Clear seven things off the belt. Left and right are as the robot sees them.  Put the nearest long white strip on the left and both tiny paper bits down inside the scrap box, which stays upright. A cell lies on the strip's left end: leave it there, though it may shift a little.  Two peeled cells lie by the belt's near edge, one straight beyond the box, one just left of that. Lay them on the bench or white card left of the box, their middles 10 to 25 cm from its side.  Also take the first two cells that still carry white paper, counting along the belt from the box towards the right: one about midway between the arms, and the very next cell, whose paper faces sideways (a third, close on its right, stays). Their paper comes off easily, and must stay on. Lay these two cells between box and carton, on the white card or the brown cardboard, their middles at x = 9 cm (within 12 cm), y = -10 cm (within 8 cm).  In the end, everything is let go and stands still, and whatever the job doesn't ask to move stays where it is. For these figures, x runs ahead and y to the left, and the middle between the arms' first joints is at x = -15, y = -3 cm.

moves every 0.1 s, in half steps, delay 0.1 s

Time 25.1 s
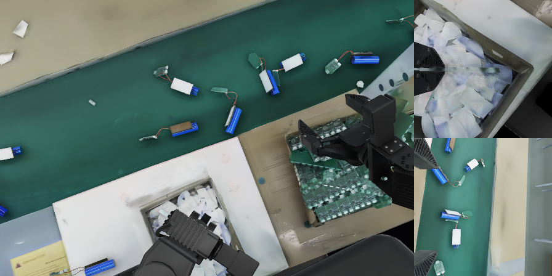C576 R559703316459560569587503549108e631685214 L497737251501600500445500417006e427667202

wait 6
L500500500500502500516
L502500501500502500516
L500500500500500500513
L500500500500500500505
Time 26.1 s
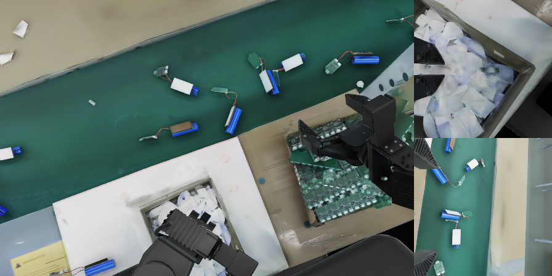C576 R559703316459560569587503549108e631685214 L496737251500600500445501417018e427667202

hold
hold
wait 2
L499482502
L501462503
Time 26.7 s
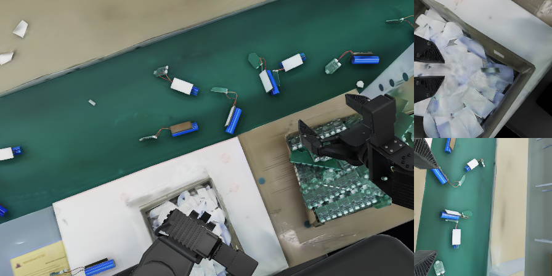C576 R559703316459560569587503549108e631685214 L496736251500600500444500417021e427667202

L498452525500496500500
L496452543500494500500
L495464561502486501500e502484553
L492478569502478501500e507486557
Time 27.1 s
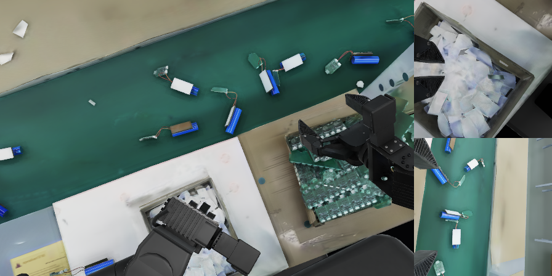C576 R559703316459560569587503549108e631685214 L496727257501600499449499414021e428665208

L491488573504476501507
L492492571502474501507
L492496569500474500508
L492500571500474500500e514482555
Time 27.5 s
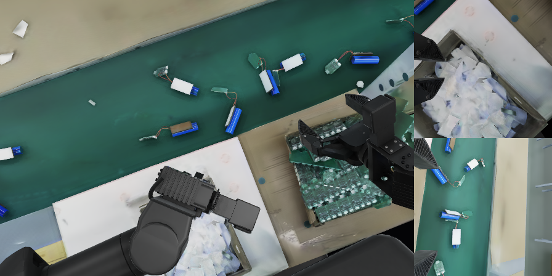C576 R559703316459560569587503549108e631685214 L495725270500600500463500407027e430664217

L492504569500476500505e513476557
L487502572501476503500
L490508568502474501505
L493512567502474501500
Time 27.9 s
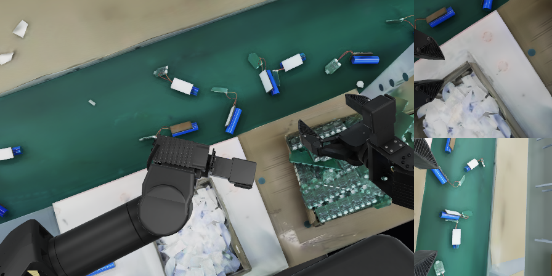C576 R559703316459560569587503549108e631685214 L493726284500600500481500402032e434662227

L493516565500476500506e524484550
L493518567500476500500e526478550
L486518569501474503505
L492526563499474502500
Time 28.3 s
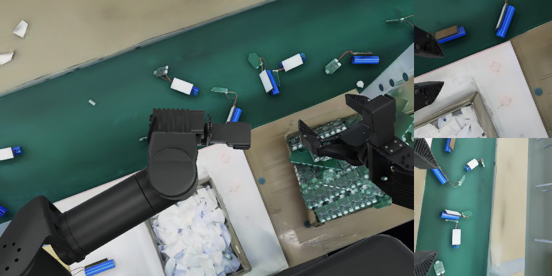C576 R559703316459560569587503549108e631685214 L492730297500600500499500400038e440661235

L493530559500474500505
L493528553500478500500
L494520532498484499500e522492524
L498516527498488499500e518490523
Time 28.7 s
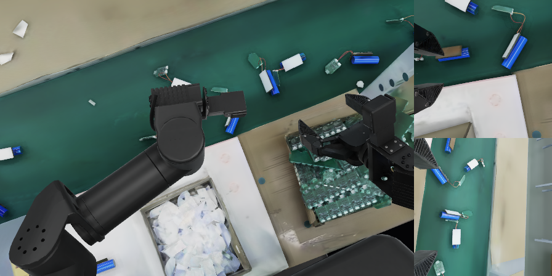C576 R559703316459560569587503549108e631685214 L490735308500600500515500401043e447663241

L494514532501488503500
L496514526500488500500
L498510512500494500500
L499508510500494500500
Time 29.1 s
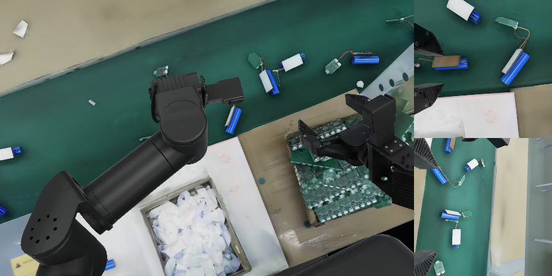C576 R559703316459560569587503549108e631685214 L490738314500600500523500403043e451662245

L501510511
L498510512500494500500
L499508510
L501504504
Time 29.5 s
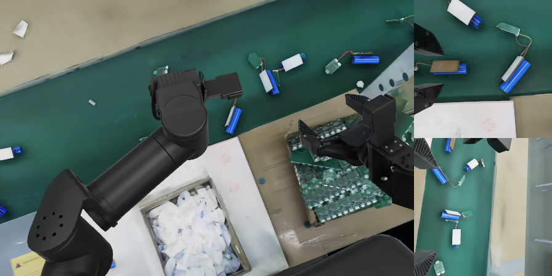C576 R559703316459560569587503549108e631685214 L489739316500600501526501403043e453663245

L501504504498496499500
L499506508
L499506510500496500500
L499506508
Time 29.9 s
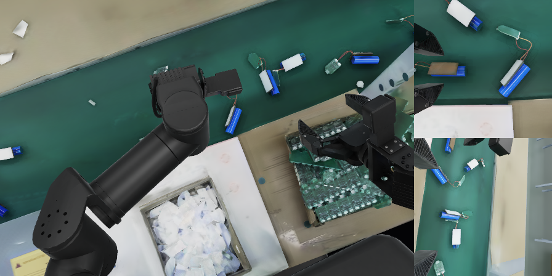C576 R559703316459560569587503549108e631685214 L489740317500600500528500404043e455663246

L501504503
hold
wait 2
L497522495
L497540491
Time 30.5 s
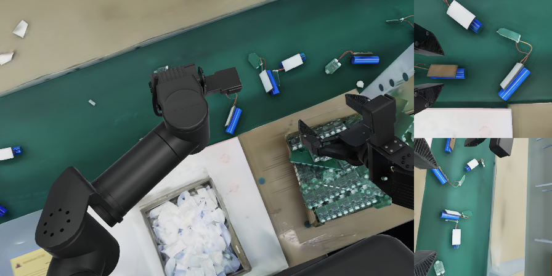C576 R559703316459560569587503549108e631685214 L489741318500600501529501404043e455663246

L498538487
L500530494
L500526500
L501524498
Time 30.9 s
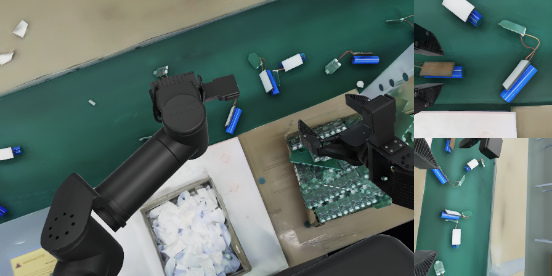C576 R559703316459560569587503549108e631685214 L488748317500600500529500404043e457666245

L501518498
L501516498
L501514498
L501512498
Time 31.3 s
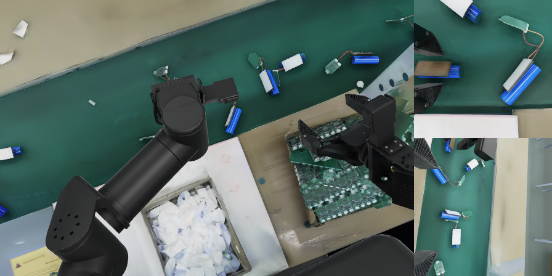C576 R559703316459560569587503549108e631685214 L488752317500600500529500404043e458668244

L502510501
L502510501
L501508498
L501508498
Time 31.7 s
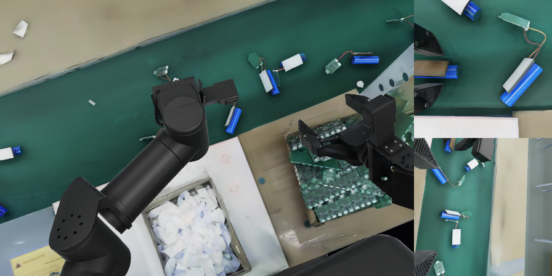C576 R559703316459560569587503549108e631685214 L489754317500600500529500404043e459668244

L500506500500500500465
L500502500500500500465
L500500500500500500475
L500500500500500500482
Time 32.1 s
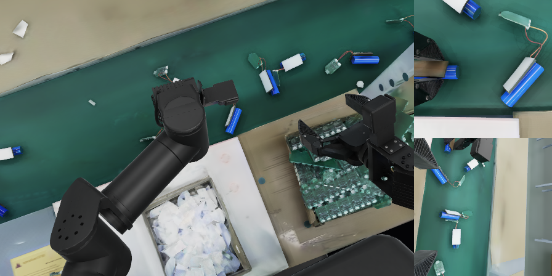C576 R559703316459560569587503549108e631685214 L488754317500600500529500404027e459669244

L500500500500500500482
L500500500500500500482
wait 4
L500480500
L500462500
L494442500
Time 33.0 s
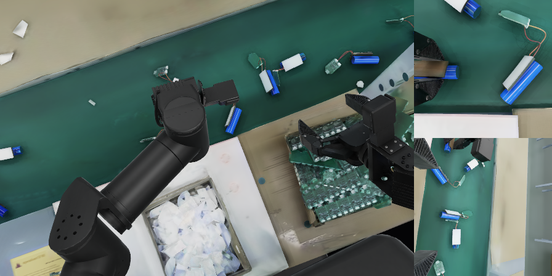C576 R559703316459560569587503549108e631685214 L489752316500600500529500404027e458668244

L489434496
L476442484
L464452474
L454470462
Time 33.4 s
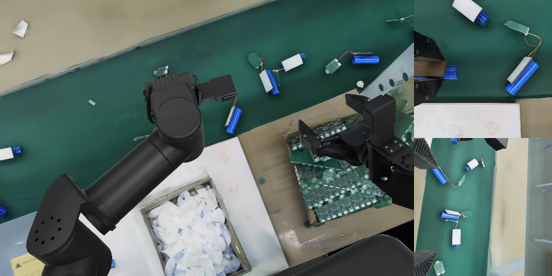C576 R559703316459560569587503549108e631685214 L486741313500600500529500404027e451664243

L450478459
L450488454
L450494454
L450498454500498500490
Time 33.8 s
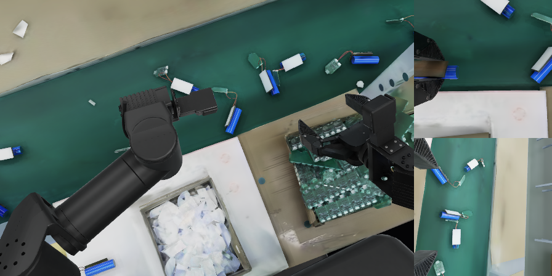C576 R559703316459560569587503549108e631685214 L475737305500600500529500404027e440662235

L450498454
L452498453
L452498453
L450500452
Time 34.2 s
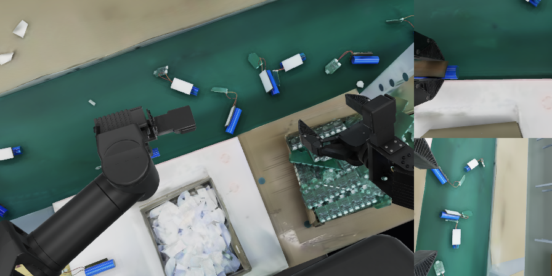C576 R559703316459560569587503549108e631685214 L465737296500600500530500405027e431660225

L450500452500498500490
L450498452
L453498451
L454498449
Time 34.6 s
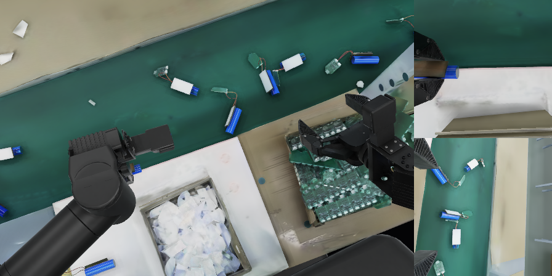C576 R559703316459560569587503549108e631685214 L455737286500600500531500405027e424658213

L456500448
L457498446500498500490
L459498445
L464498442
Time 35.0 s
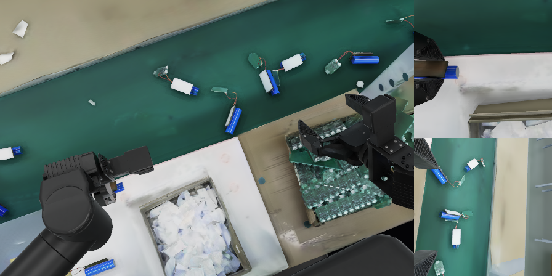C576 R559703316459560569587503549108e631685214 L446737275500600500531500405027e419653201

L467498441
L470500438
L472502436
L477510436498498499490
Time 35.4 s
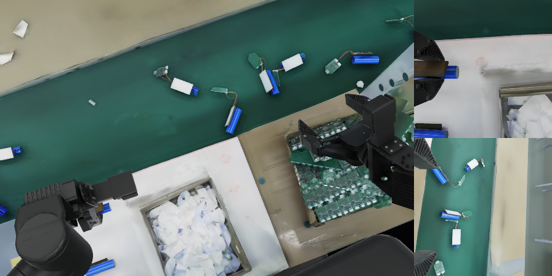C576 R559703316459560569587503549108e631685214 L439737264500600501532501405027e416646189

L481518443
L487514462
L493520477
L494526485
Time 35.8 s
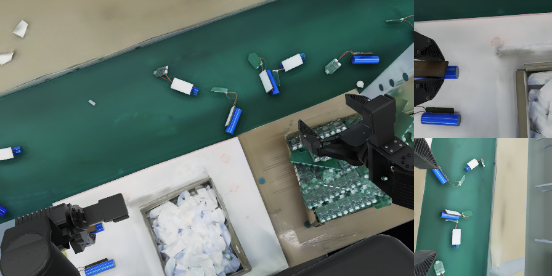C576 R559703316459560569587503549108e631685214 L436740254500600500532500405027e415641182

L495528484
L495516490
L497514495
L499516497
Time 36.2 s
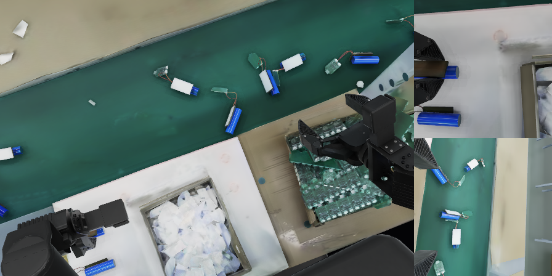C576 R559703316459560569587503549108e631685214 L435744253500600500532500405027e415641182

L501516498
L501512498
L500508500
L498508499
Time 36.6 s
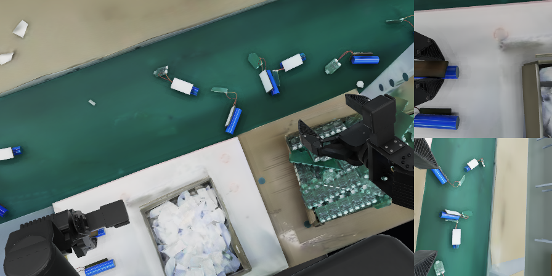C576 R559703316459560569587503549108e631685214 L435746252500600500532500405027e415642182

L498510499
L501512498
L501510498
L500506500500500500516
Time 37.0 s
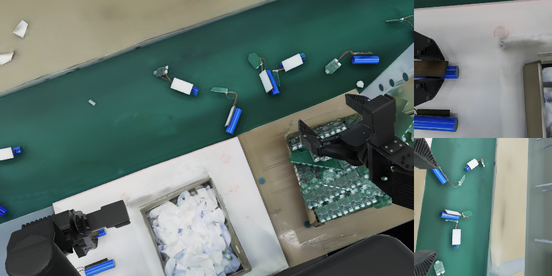C576 R559703316459560569587503549108e631685214 L435748252500600500532500405027e415643182

L498502499500500500516
L500502500500500500513
L498502499500500500505
hold
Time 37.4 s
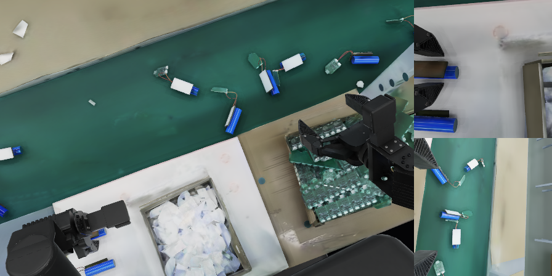C576 R559703316459560569587503549108e631685214 L435748252500600500532500405041e415643182

hold
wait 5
L501478498
L501458498
L499440516502498501500
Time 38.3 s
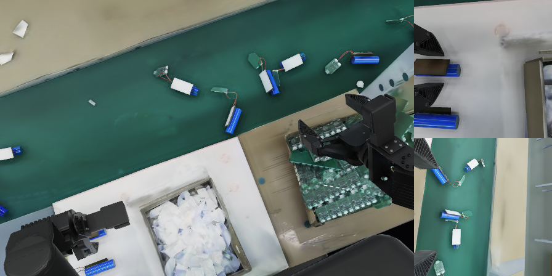C576 R559703316459560569587503549108e631685214 L435746251501600499533499405042e415642182

L499436529504494499500
L497454554508490494500
L492472569509486490500
L490488577509482490500
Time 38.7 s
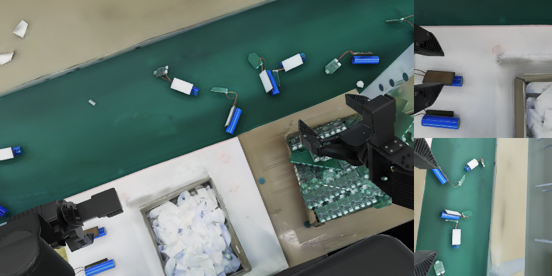C576 R559703316459560569587503549108e631685214 L435737258504600502538501407042e414640183

L491494579509482492500
L493502578509482490500
L492504577509482490500
L490504577509484492500
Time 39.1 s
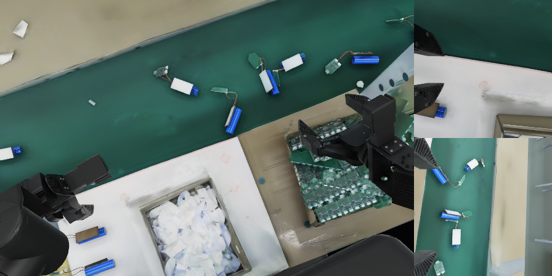C576 R559703316459560569587503549108e631685214 L433737273510599509550503413042e416646190

L492504577509484490500e518544535
L492504575509482490495e520544536
L493508572508482490495
L493508573508482490500
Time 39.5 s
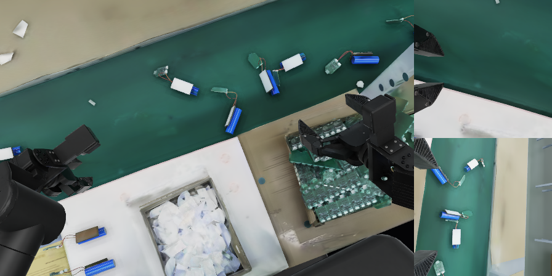C576 R559703316459560569587503549108e631685214 L431738288515598516560504420040e419654198

L492504577509482490500
L492504575509482490500
L494504576509482490500
L494504576509482490500
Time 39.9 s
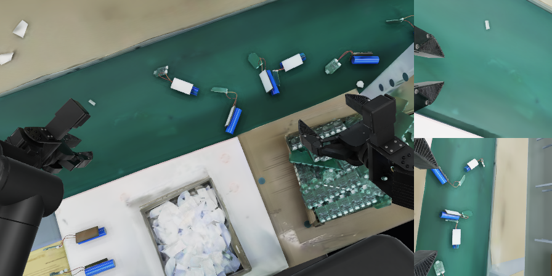C576 R559703316459560569587503549108e631685214 L430740303519595524570504429037e424660207

L494502576509484490500
L492502575509484490500
L492502569508484490500
L496500545504488493500
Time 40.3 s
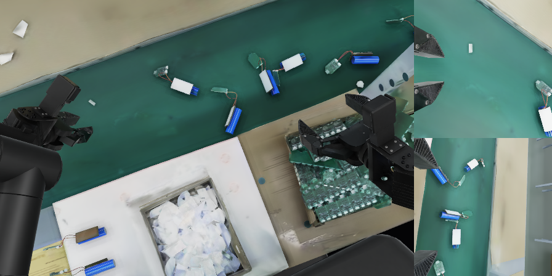C576 R559703316459560569587503549108e631685214 L428741317522592532578503438037e429663217

L496500539504490495495
L496500539506492496495
L498498537506492496500
L497498522503496497500
